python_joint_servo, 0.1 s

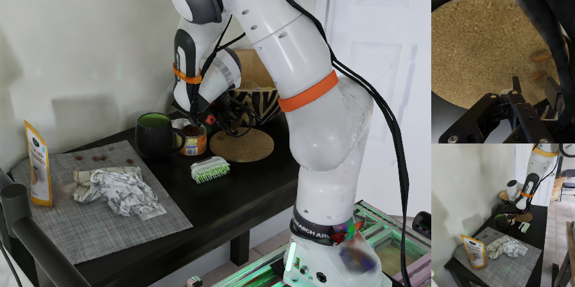R joints 27 36 -40 -127 -8 160 89, 535 -198 33, 1 -41 -91, 100 2 0, 34. Camera -604 737 865, 68 -53 -51, -61 -79 0
arm.servo_j([0.464, 0.627, -0.692, -2.221, -0.133, 2.791, 1.549])
arm.gripper.move(0.034)

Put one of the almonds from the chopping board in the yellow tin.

arm.servo_j([0.431, 0.665, -0.662, -2.182, -0.110, 2.800, 1.540])
